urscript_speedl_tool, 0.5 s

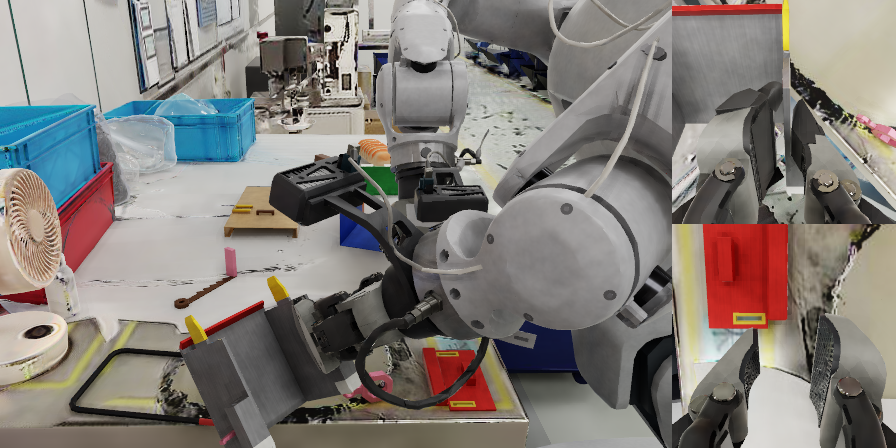R 99 329 580, -1 85 -52, -100 0 1, 29. L -17 270 422, -62 58 53, 65 1 76, 3. Camera 400, 0 38 93, 100 0 0

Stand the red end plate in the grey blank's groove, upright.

speedl(in_tool([0.018, -0.009, 0.019, 0.00, -0.03, -0.02]), a=5) # right
rq_move(193) # right
speedl(in_tool([-0.011, -0.026, -0.002, 0.07, -0.01, -0.05]), a=5) # left
rq_move(255) # left
